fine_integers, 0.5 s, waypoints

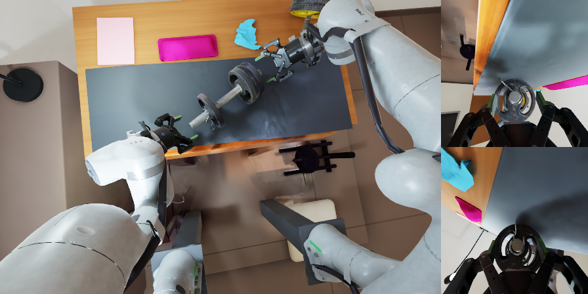R 730 -127 71, -9 72 -68, -78 -48 -40, 87. L 537 192 73, 37 -60 -71, 85 52 0, 88. Camera 396 136 737, 7 -8 -99, -14 -99 7
72954,-12710,7071,-21729,10019,5498,8728,53695,19218,7290,11820,21090,-4797,8760

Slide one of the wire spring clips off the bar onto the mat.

70366,-9554,7288,-21802,10024,5598,6223,55004,16051,7415,10643,22401,-8288,6221
